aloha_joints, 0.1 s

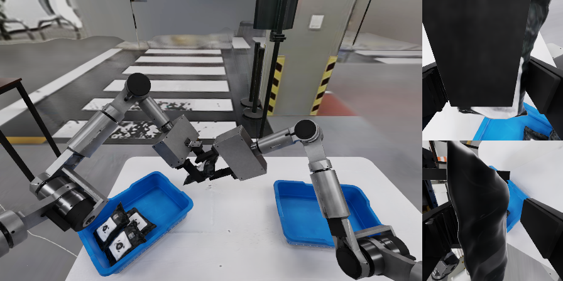R joints 159 -95 -72 -74 40 93 43, 618 9 224, 20 78 -60, -16 -57 -80, 63. L joints -1 93 -80 -50 -57 100 51, 617 22 214, -17 -58 -80, -97 26 1, 65. Base. Camera 170 -1 651, 81 0 -59, 0 -100 1
[-0.010, 1.628, -1.389, -0.867, -1.001, 1.737, 0.893, 0.90, 2.769, -1.650, -1.253, -1.288, 0.690, 1.626, 0.757, 0.87, 0.000, 0.000, 0.000]

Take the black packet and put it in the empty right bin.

[-0.010, 1.628, -1.389, -0.867, -1.001, 1.737, 0.893, 0.33, 2.769, -1.650, -1.253, -1.288, 0.690, 1.626, 0.757, 0.79, 0.000, 0.000, 0.000]
